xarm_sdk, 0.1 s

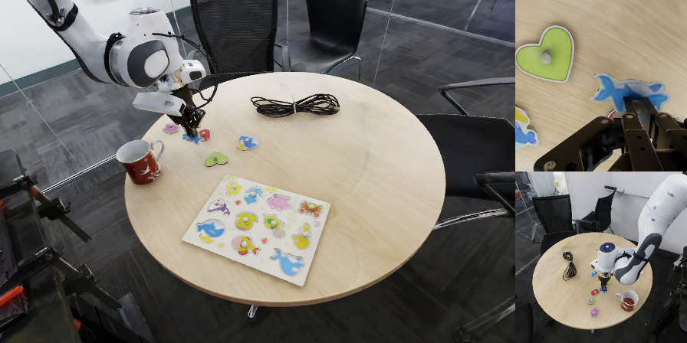R 595 186 59, 3 1 -100, -46 89 -1, 12. Camera 341 -493 589, 39 56 -73, 75 -65 -9
arm.set_servo_cartesian([594.7, 185.9, 59.0, -179.6, 1.8, -152.8])
arm.set_gripper_position(119)

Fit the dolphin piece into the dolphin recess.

arm.set_servo_cartesian([570.3, 111.6, 110.0, -179.5, 0.3, -176.9])
arm.set_gripper_position(0)
